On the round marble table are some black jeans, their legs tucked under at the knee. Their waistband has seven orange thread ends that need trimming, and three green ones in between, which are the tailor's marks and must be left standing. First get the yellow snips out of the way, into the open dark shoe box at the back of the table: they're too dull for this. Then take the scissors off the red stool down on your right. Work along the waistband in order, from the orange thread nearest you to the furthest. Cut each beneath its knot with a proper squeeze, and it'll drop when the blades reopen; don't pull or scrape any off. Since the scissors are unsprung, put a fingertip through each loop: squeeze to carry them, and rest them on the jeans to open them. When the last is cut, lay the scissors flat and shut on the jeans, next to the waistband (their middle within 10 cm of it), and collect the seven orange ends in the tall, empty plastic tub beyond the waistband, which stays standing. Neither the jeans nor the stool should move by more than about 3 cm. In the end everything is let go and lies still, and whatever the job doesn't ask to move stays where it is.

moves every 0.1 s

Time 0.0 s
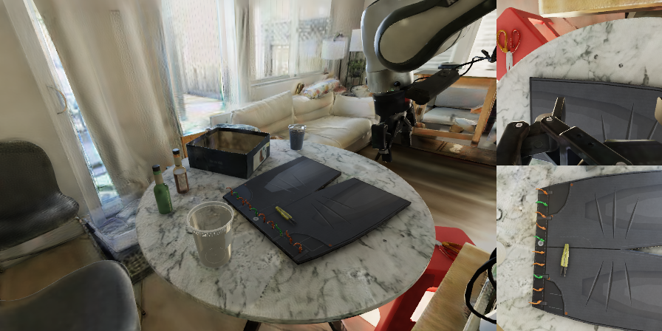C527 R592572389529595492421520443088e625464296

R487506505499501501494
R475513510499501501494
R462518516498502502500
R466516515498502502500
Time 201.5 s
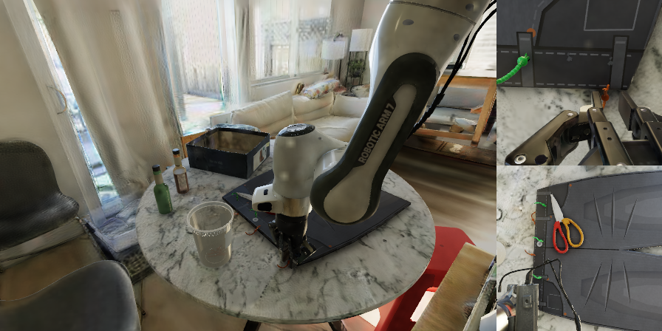C527 R520629359501600501561500420024e586474333

R500508498
R500508498
R500506499
R500504499
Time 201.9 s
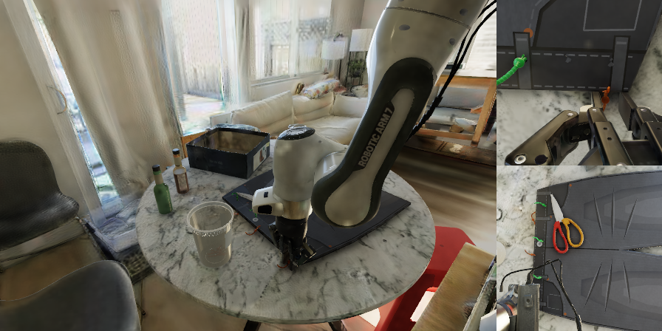C527 R520631358501600501561500420024e585475333

R500503499
R500502499
R500502498
R500502499
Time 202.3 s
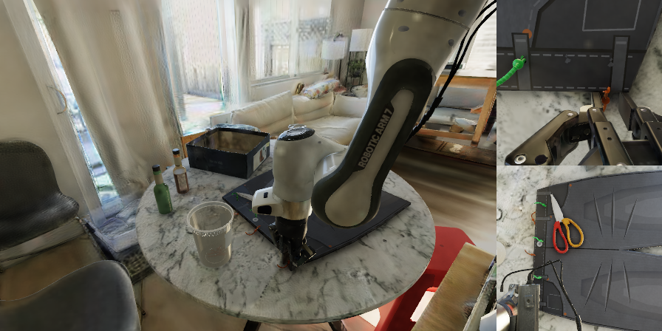C527 R520631358501600501559500420024e584475334

R500502499
hold
hold
hold
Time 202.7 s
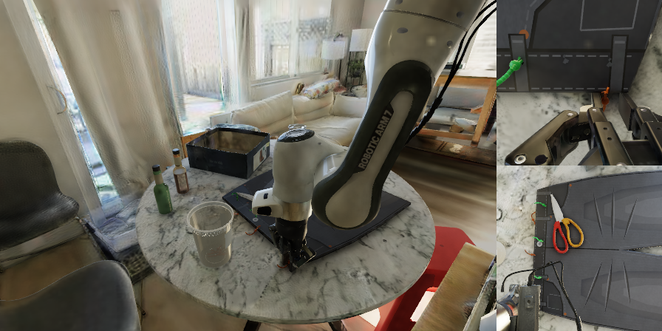C527 R520632358501600501559500419024e584475334

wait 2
R500498500
R500496500
R501496500500500500476
R501497500500500500476
R501497499499500500480
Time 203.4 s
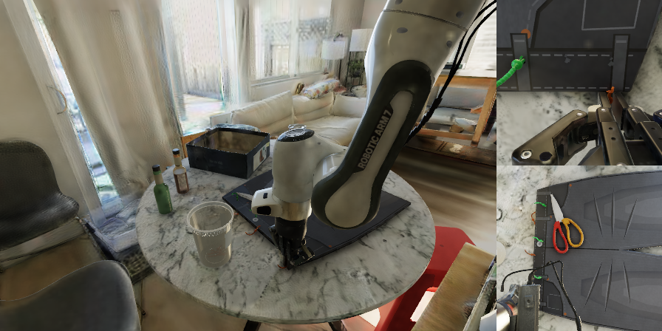C527 R520632358501600501559500419009e584475334

R501497499499500500489
R501497499499500500493
R502497499499500500493
R502497499499500500493
R502497499
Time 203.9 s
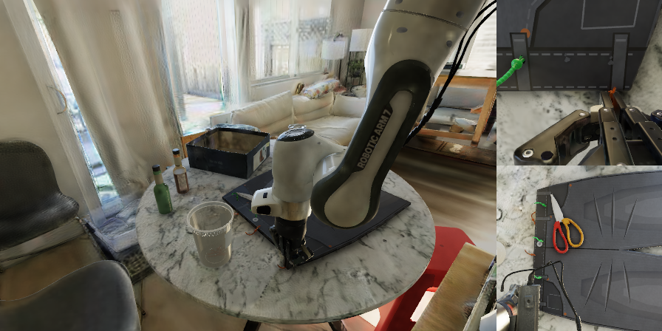C527 R520631358501600500558500419007e584475334

R502497500
R503498500
R503498500
R500498496
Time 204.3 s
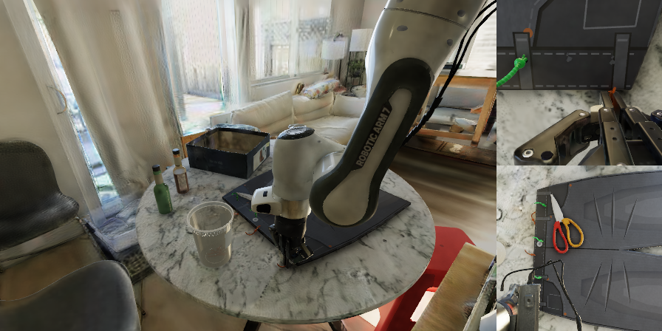C527 R520631358500600500558500419007e585475334

R496498493
R494496492
R493495493
R494488495
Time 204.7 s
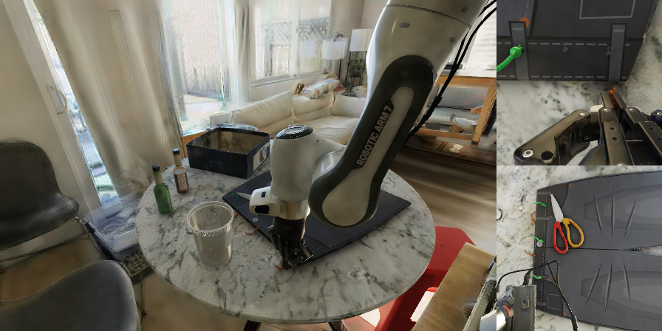C527 R519630356501600499559499419007e585474333

R494483497
R495462498
R497443500
R499428502
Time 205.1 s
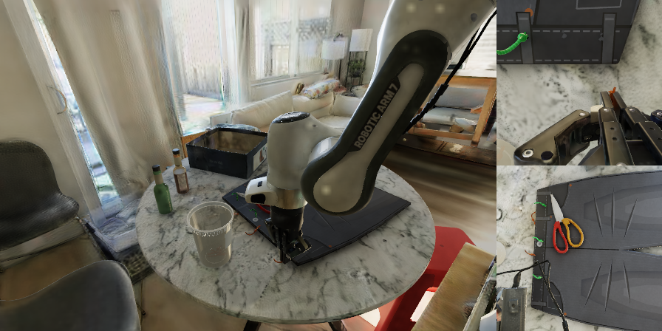C527 R517620355501600498558498419007e590470326

R501419504
R495419505
R488421506
R475441509
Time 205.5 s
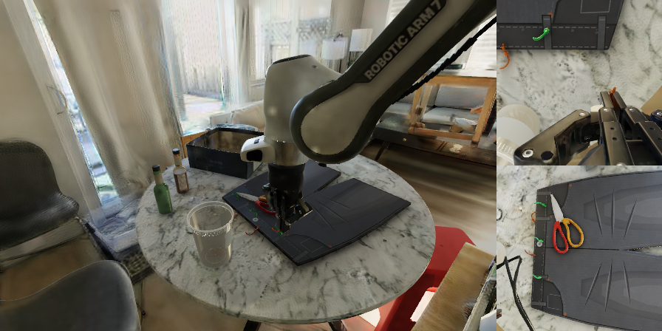C527 R515596356501600500559499419007e601465312

R464461511
R456478513
R464493511
R460502513499500499493
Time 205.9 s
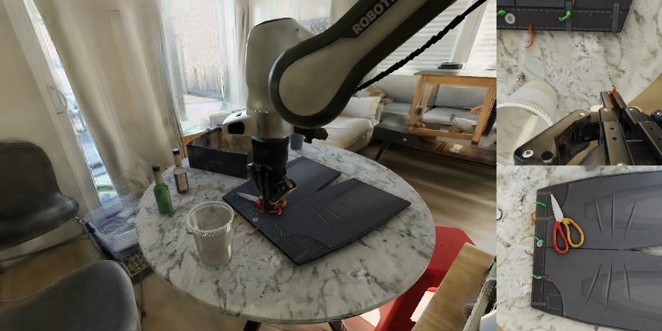C527 R506586358499600500560501420007e601465312

R456507516
R449507518
R457507515
R454508515500502498493
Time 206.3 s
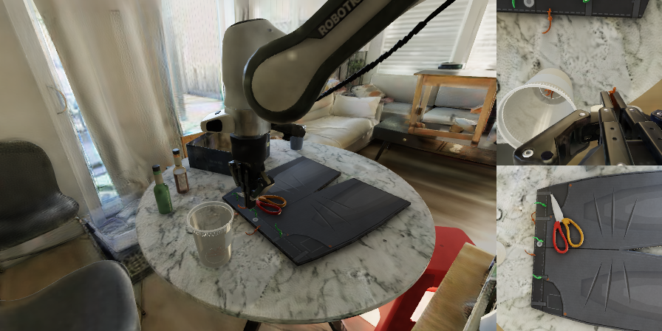C527 R497586361499600500561501421007e596467319

R452508516500502498493
R446507517501502498493
R456508515501503498493
R457518516501503498493
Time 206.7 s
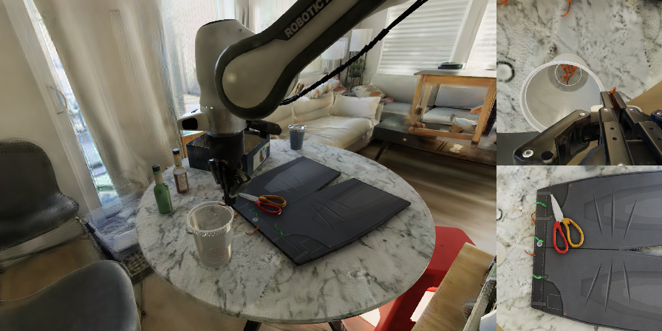C527 R484586364499600500562500421007e588471327

R458527517501503498493
R458532518501503498493
R467528516501503498493
R477531513501503498493
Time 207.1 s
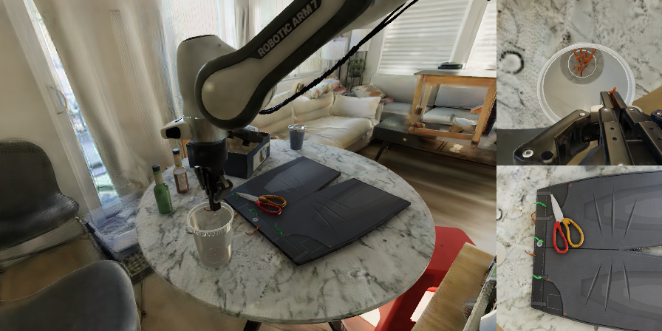C527 R476590366499600499562499421007e581476333

R485531511502503498493
R490531510503503499493
R491529509503503499493
R490526509503503500493
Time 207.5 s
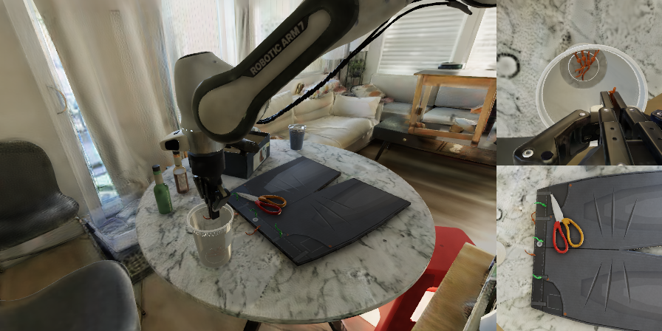C527 R475598366501600497562497421007e577480336

R490523509504503500493
R490521510504502501493
R490520509504502501493
R490520509504503501493
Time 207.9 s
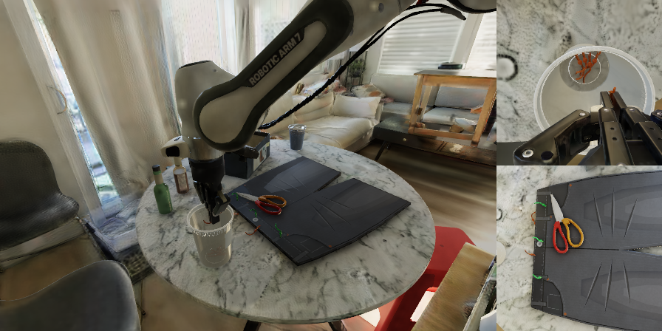C527 R475601366501600497562497421007e576481337

R491521509504503501493
R491519509504503501493
R492516508504502500517
R492513508504502500517
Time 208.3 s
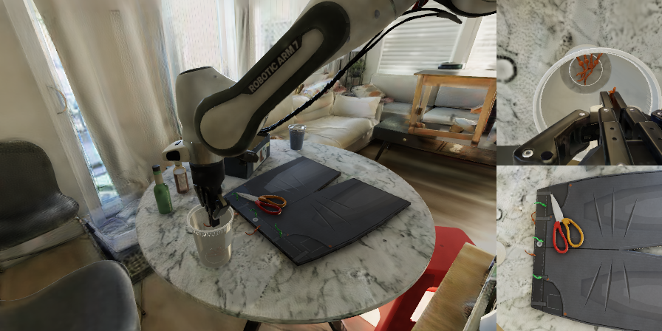C527 R474603366501600497562497421012e575482338

R492511508504502500517
R492510508504503501507
R492510509504503501500
R493510507503502501500
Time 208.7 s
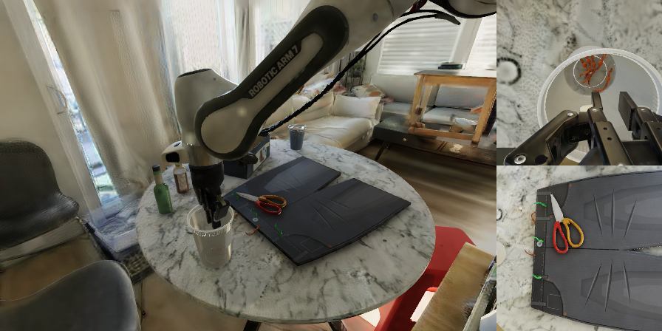C527 R474604368501600500561499420024e574483338

R494508504
R496504502
R498501501
hold
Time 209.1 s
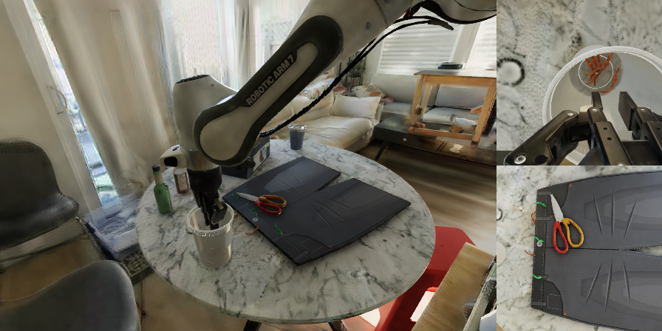C527 R472606368501600500560500420024e573484339

R501498500
R501498500
R502499500
R502499500
R502499499
R502499499
R502499500
R502499500
R502499500
R502499499
R502499499
R502499500
R502499500
R502499499
R502499499
R502500499
hold
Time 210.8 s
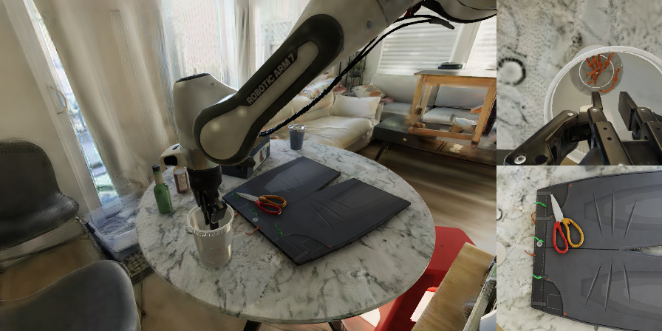C527 R472606368501600501560500420024e573484338

hold
hold
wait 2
R501478501
R502456502
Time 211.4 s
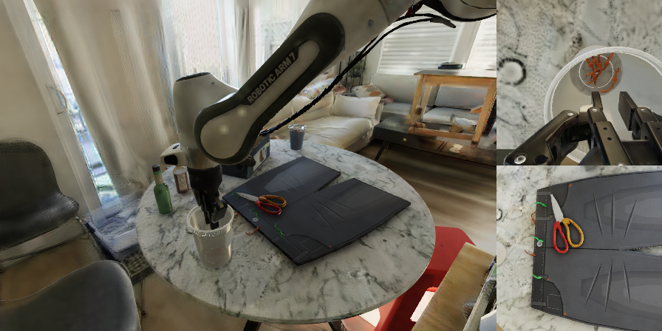C527 R472604369500600501560501420024e574483338

R513455511499498499500
R525462517498496499500
R531476521497495499500
R536492523497495499500
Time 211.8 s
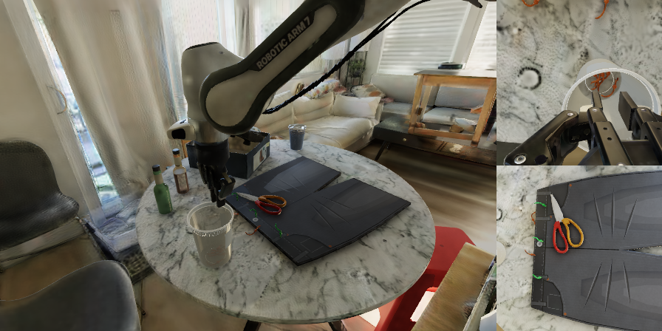C527 R478593376500600503562502421024e580478335

R538501522497494499500
R538505521497494499500
R533514519497494500500
R528522518497495501500
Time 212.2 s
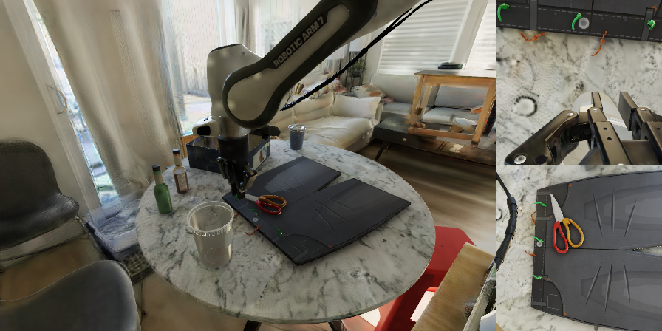C527 R490595384502600502566500425024e585476336

R524528516498495502500
R515536510498496502500
R507543506498497502500
R501548503498497501500
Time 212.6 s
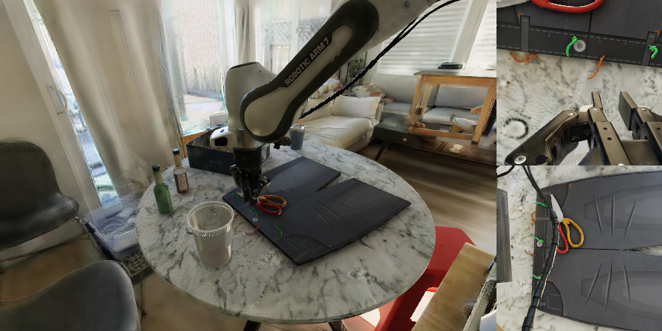C527 R497604388502600501567500426024e585477339

R496552502
R494553503
R492549502
R491540502
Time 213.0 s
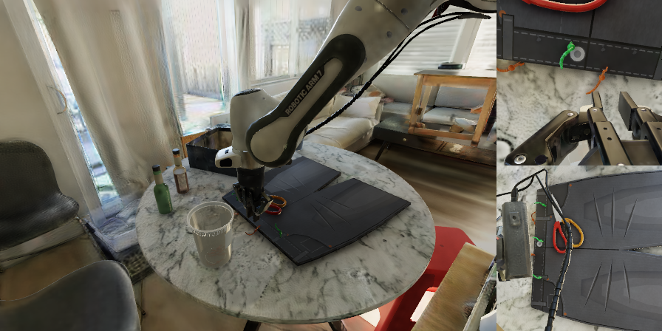C527 R498618388502600500569499428024e582482344

R490534502
R490528502
R489521503
R490518504
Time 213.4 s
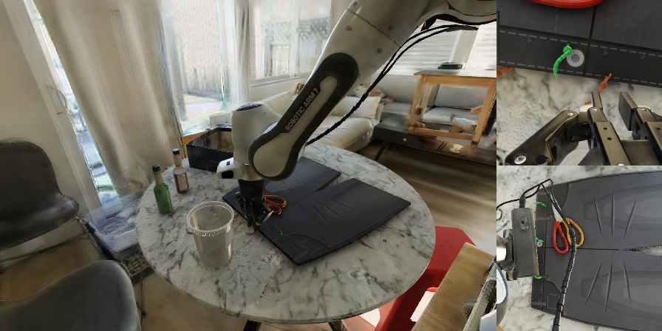C527 R499625387502600499570498428024e579485347

R491517505
R492514505
R493514505
R493514505
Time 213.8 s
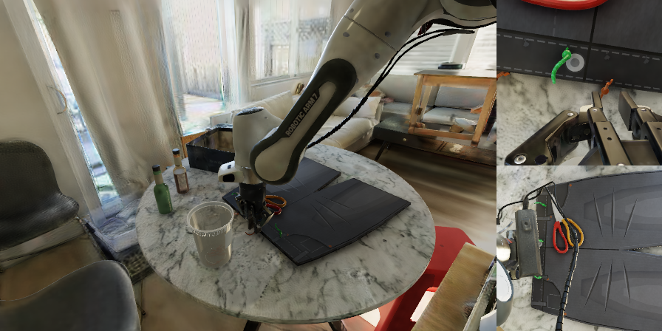C527 R499628388502600499570499428024e579486348

R493513505
R492513504
R491513503
R491513503
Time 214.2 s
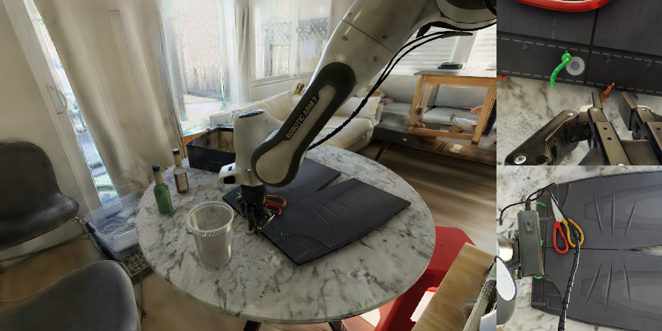C527 R499629388501600500570499428024e578487349

R492513503
R492512504
R493512504
R493510505
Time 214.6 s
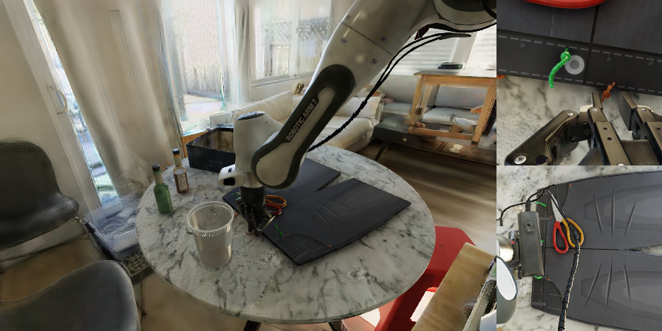C527 R499630387501600499570499428024e578487349

R493509505
R492508505
R492508505
R493507505
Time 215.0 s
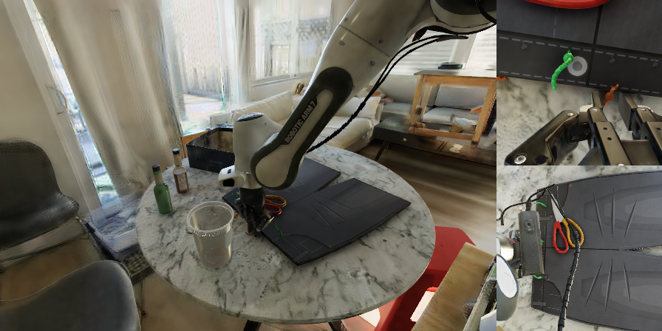C527 R499631388501600500569499428024e577488350

R494506503
R496503501
R498501500
hold
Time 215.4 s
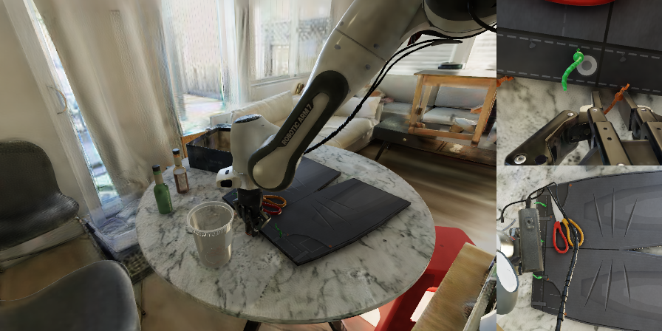C527 R497632389501600500569500428024e576489350

R501501498
R501501498
R501501498
R501501498
R501501498
R501501498
R501501498
R501501498
R501500498
R501499498
R501499498500500500476
R501499498500500500476
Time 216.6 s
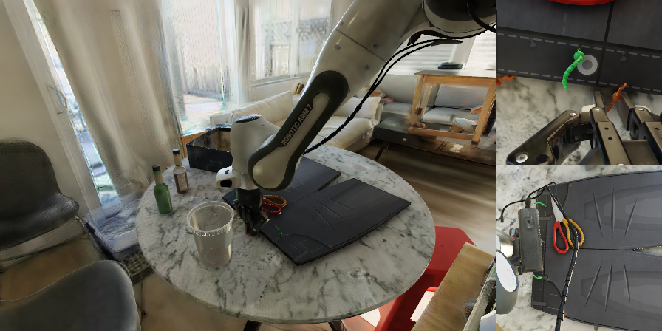C527 R497632389501600500569500428016e576489350

R502499498500500500479
R503499499500500500489
R503499500500501500494
R503499500500501500494
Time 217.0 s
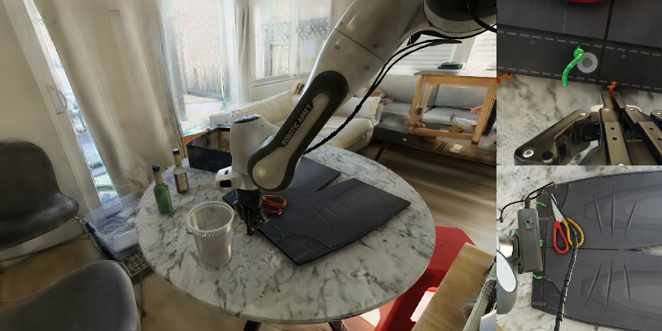C527 R496632389501600500569500428006e576489350

R503499500500500500494
R503499500
R503499500
R503499500
R503499500
R503498500
R503498500
R503495500
R503493500
R502486500
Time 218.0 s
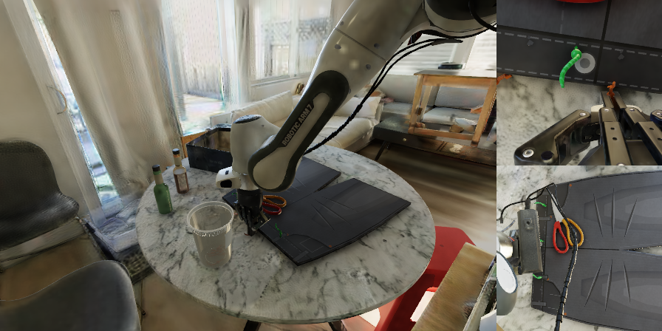C527 R497632389501600500569500427006e576489350

R501479501
R501457501
R500436501
R499419500
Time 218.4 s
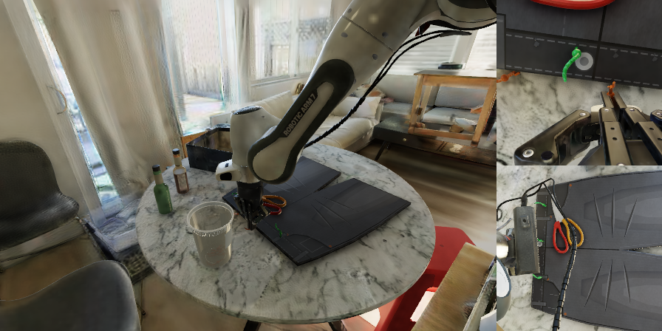C527 R497624389501600501568500427006e579485347

R500410499
R497410493499500500494
R493413488
R483432480498501501494
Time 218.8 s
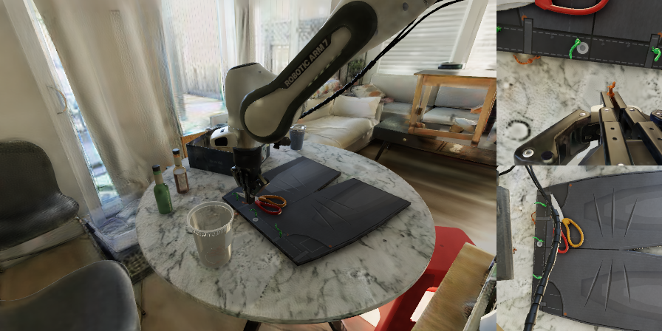C527 R496601388502600502567500426006e586476338

R473448475498502501494
R466463472498503501494
R460476469498504501494
R456484467497505501494
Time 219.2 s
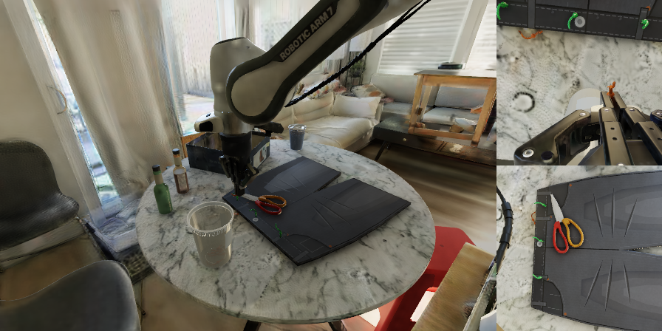C527 R489591380501600503565501424006e586474334

R454489467497506500494
R464492478497505500494
R465503482498504500494
R466511485499504500494
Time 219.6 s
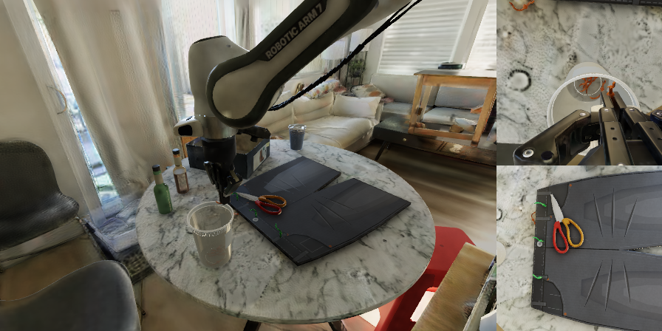C527 R481592372501600501562500422006e582476334

R465517484499504500494
R470512489499503500494
R476513496
R481513502
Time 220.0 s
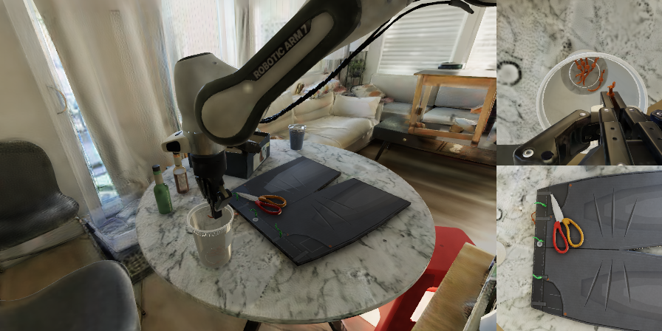C527 R476598367503600500560498420006e577480336

R484513505
R485512505
R485509504
R485506504
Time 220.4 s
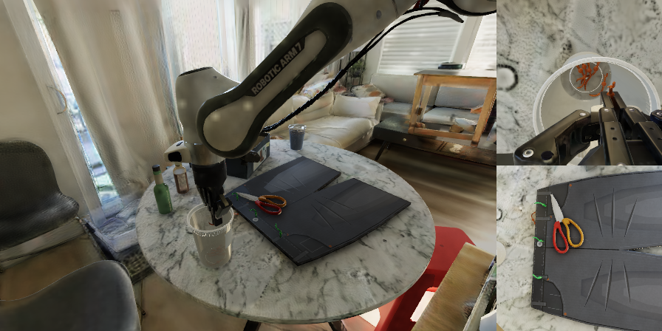C527 R476604368503600499560497420006e575482338

R485504504
R485503504
R486503504
R486503504
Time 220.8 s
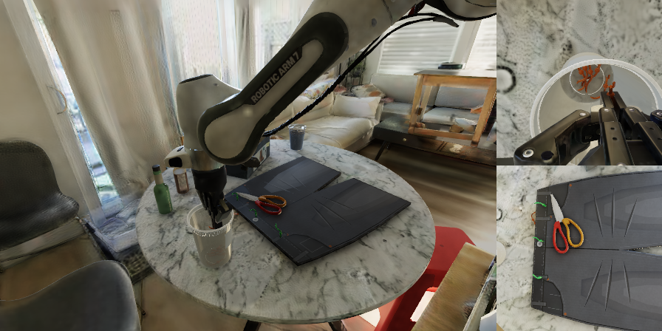C527 R476607368503600499560497420006e574483339

R486500504501500503518
R486497504501500503518
R487495503501501502516
R488494503501501502507
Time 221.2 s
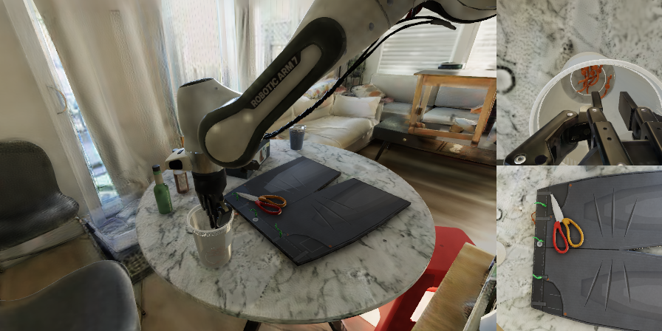C527 R475608368503600499560498420024e574484339

R488494503
R489494503
R492496503
R495499502
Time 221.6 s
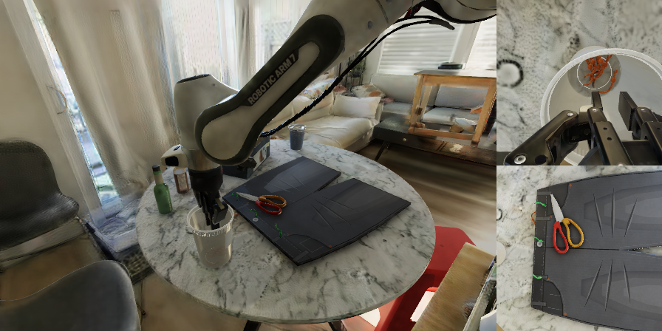C527 R473606368501600500559500419024e573484339

R498501501
hold
hold
hold
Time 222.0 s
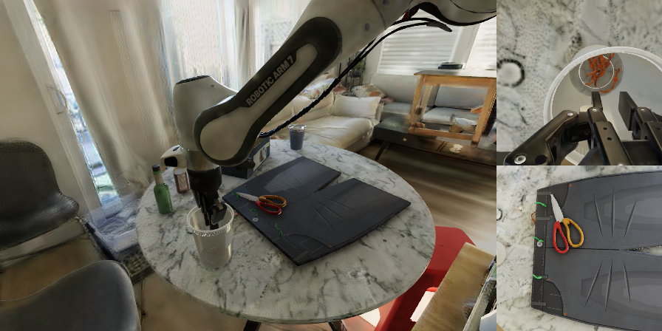C527 R472607369501600500559500419024e573484339

hold
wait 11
R502475500
R502452501501501500500
R502447509501509502500
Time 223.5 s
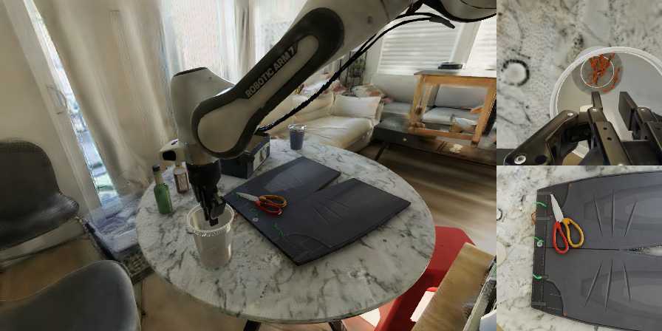C527 R472601370501600502558501419024e574483338

R503452515501517503500
R506471520501522505500
R507489524501525505500
R507500526500526506500
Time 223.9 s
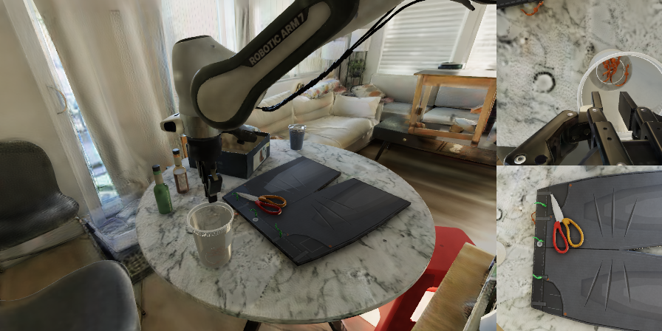C527 R473590377499600506540506408024e578479335

R505504526500527507500
R503504525500527508500
R503504524500527509500
R502503524500526509500
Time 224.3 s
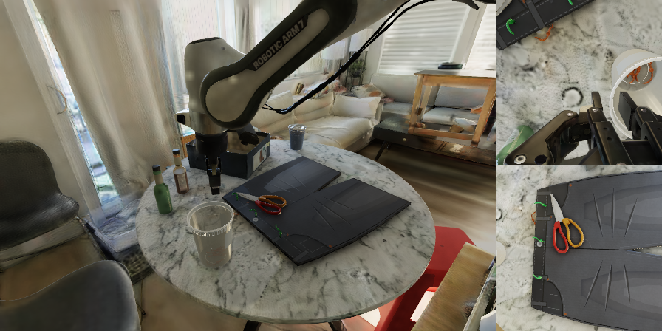C527 R474590386495599509513510401024e579479336

R503503524500526509500
R503503524499526509500
R502503523499527510500
R502503523499527510500
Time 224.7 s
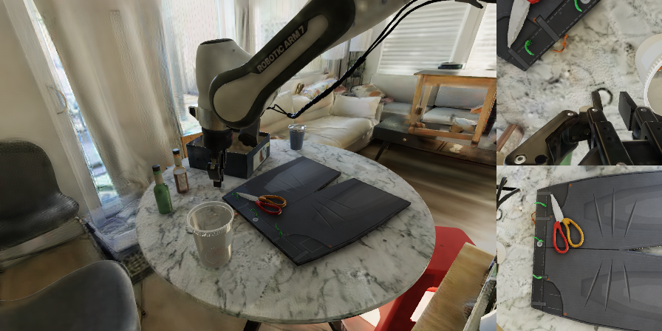C527 R475590395491599512485511402024e579479337

R502504523499526510500
R502504523499526511500
R501505523499526511500
R501508524498526511500
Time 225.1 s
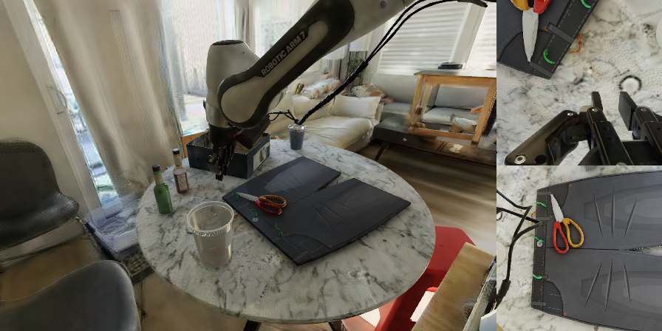C527 R476590404487598516459510409024e579480338

R501511524498526512500
R500521524499525513500
R500531524500524514500
R500543516501517513500
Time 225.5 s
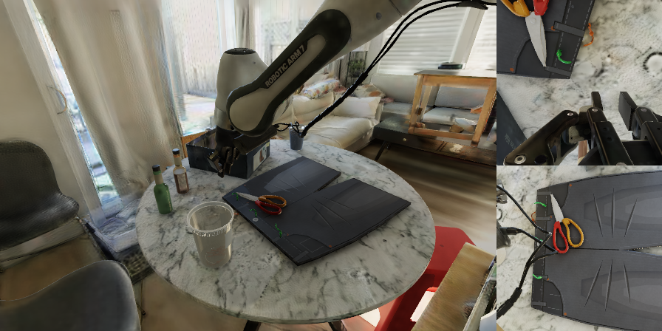C527 R477594412480596521437504423024e578481340

R499551508502511511500
R499554503503506509500
R499542501503503507500
R499541500503502505500
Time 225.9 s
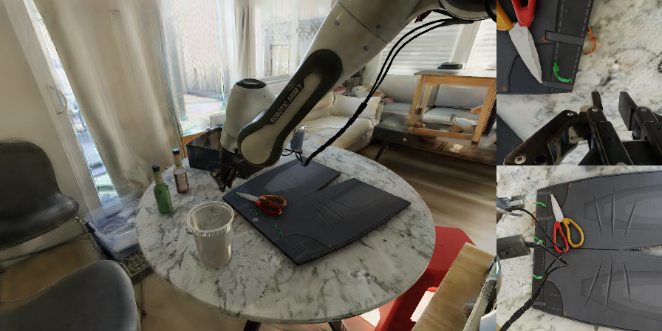C527 R477608413474593525431501428024e574486343

R500539501503501504500
R500539501503500504500
R500537501502500503500
R501528501501500503500
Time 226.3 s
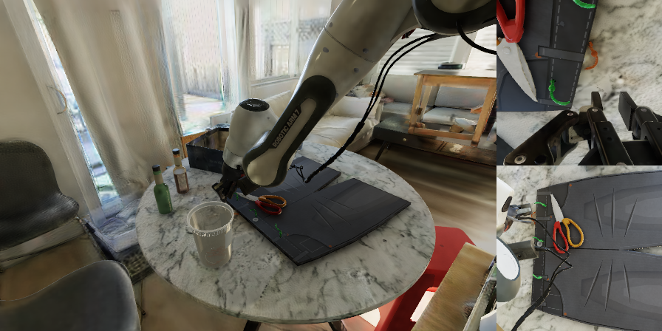C527 R477618413473592527431500428024e569490344

R500523502
R500519502
R499517503
R499517502
